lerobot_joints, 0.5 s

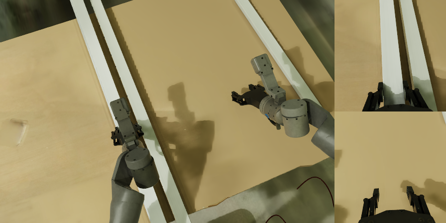R joints 21 54 -40 -91 74 31 -25, 539 -338 71, 71 2 -71, 3 -100 -1, 53. L joints -28 5 42 -79 -57 39 54, 565 40 66, 71 -1 -70, -1 -100 -1, 36. Camera 187 58 1008, 37 -15 -92, -38 -93 0
{"right_j1.pos": 20.6, "right_j2.pos": 54.4, "right_j3.pos": -39.5, "right_j4.pos": -91.2, "right_j5.pos": 74.3, "right_j6.pos": 30.9, "right_j7.pos": -24.8, "right_grip.pos": 73, "left_j1.pos": -28.0, "left_j2.pos": 5.0, "left_j3.pos": 41.6, "left_j4.pos": -79.0, "left_j5.pos": -57.2, "left_j6.pos": 38.8, "left_j7.pos": 54.0, "left_grip.pos": 50}

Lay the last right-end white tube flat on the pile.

{"right_j1.pos": 17.1, "right_j2.pos": 60.1, "right_j3.pos": -35.5, "right_j4.pos": -86.3, "right_j5.pos": 71.7, "right_j6.pos": 29.3, "right_j7.pos": -13.5, "right_grip.pos": 78, "left_j1.pos": -28.8, "left_j2.pos": 6.0, "left_j3.pos": 43.3, "left_j4.pos": -79.0, "left_j5.pos": -60.0, "left_j6.pos": 37.5, "left_j7.pos": 55.1, "left_grip.pos": 0}
